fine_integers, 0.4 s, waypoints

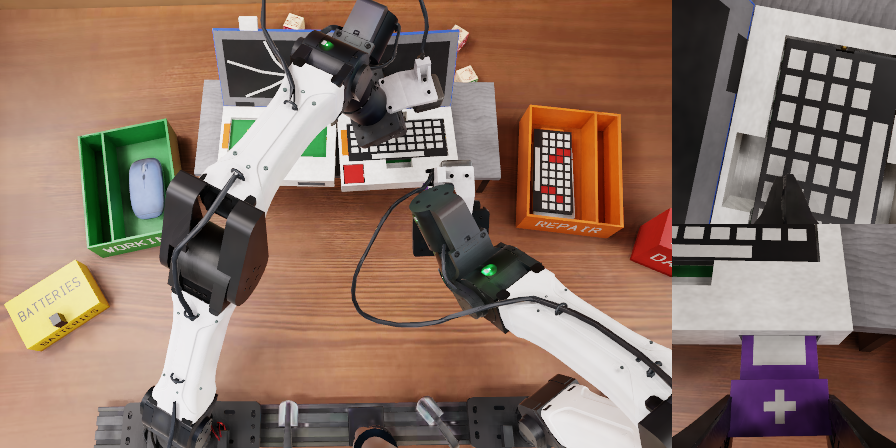R 306 -120 107, 69 0 -72, 3 -100 3, 44. L 432 -54 130, 12 -46 -88, -98 -22 -2, 0. Camera 24 27 902, 31 1 -95, -2 -100 -2
30555,-11973,10668,29030,586,11621,4405,43227,-5369,12996,21748,-17471,5641,0

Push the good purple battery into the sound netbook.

32081,-11755,10875,29013,456,11611,0,42971,-5098,11120,22041,-17436,4988,0
